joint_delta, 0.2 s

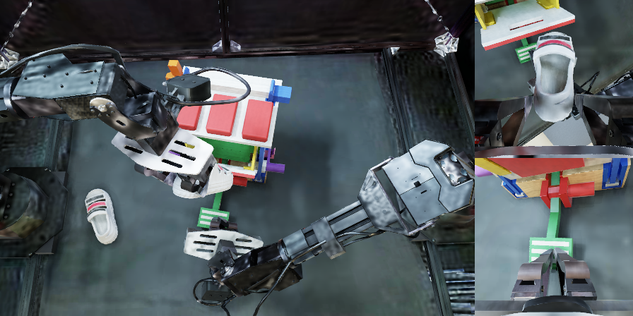R joints 20 38 -7 -44 68 -37, -44 30 37, 61 20 -77, -9 -94 -32, 0. L joints 0 0 -8 -9 82 -63, -43 61 293, -16 -28 -95, -45 -83 32, 45. Camera -231 -17 837, 39 0 -92, -3 -100 -1

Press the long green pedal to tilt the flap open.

R499495509496494509500 L500500500500500500455
